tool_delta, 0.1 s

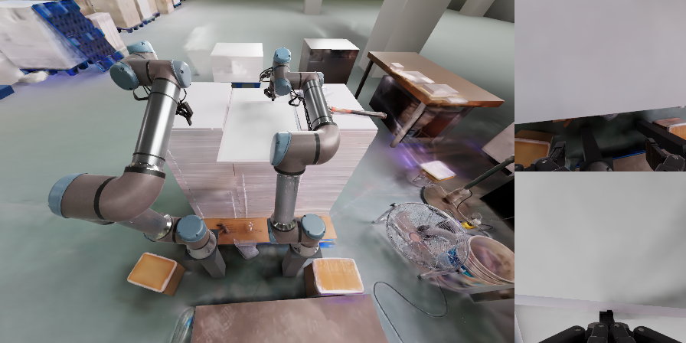R 102 533 1057, -5 89 46, -99 0 -11, 0. L -344 485 698, 16 99 -3, 99 -16 -4, 88. Camera 567, 1 75 66, 100 -1 0

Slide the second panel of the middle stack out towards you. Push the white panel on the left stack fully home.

R502500482500500500500 L495521493488498505500
